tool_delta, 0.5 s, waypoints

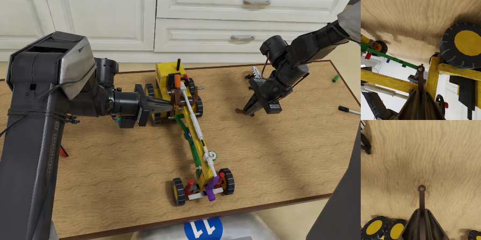R 268 635 497, -37 93 -6, 37 9 -93, 8. L 35 581 452, 95 23 21, -26 24 93, 8. Camera 992, 10 81 57, 99 -12 0

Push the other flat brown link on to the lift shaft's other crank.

R424475498495439522492 L500500500500500500492
